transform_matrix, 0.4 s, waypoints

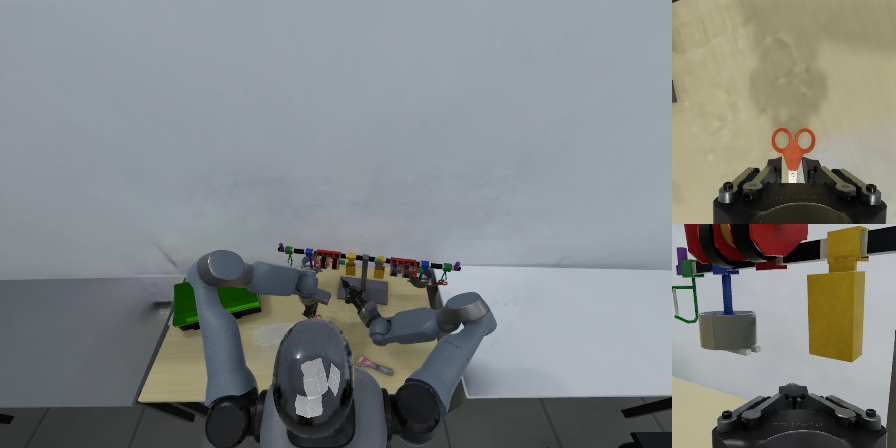R 555 -47 139, 85 50 -13, 51 -86 0, 0. L 418 84 59, 0 0 -100, -94 35 0, 21. Camera -111 -51 1242, 68 2 -74, 0 -100 -3
right matrix: 0.111 0.508 0.854 0.555 0.067 -0.861 0.504 -0.047 0.992 0.001 -0.130 0.139; gripper: 0.000
left matrix: -0.350 -0.937 0.002 0.418 -0.937 0.350 -0.001 0.084 0.000 -0.002 -1.000 0.059; gripper: 0.021

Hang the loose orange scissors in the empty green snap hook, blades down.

right matrix: 0.111 0.508 0.854 0.555 0.067 -0.862 0.503 -0.047 0.992 0.001 -0.130 0.139
left matrix: -0.134 -0.950 0.282 0.459 -0.964 0.060 -0.258 0.122 0.228 -0.307 -0.924 0.100; gripper: 0.000
